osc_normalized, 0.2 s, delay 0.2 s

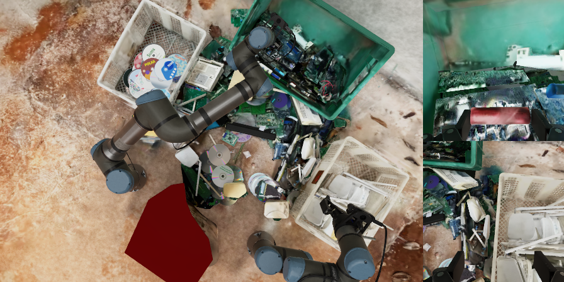R 369 -446 424, 47 1 -88, 0 -100 -1, 88. L 921 68 233, 51 -14 -85, -28 -96 -1, 77. Camera 324 57 1482, 3 3 -100, 46 -89 -1

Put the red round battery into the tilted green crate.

[0.000, 0.000, 0.000, 0.000, 0.000, 0.000, -1.00, 0.002, -0.004, -0.007, 0.000, 0.000, 0.000, 0.04]
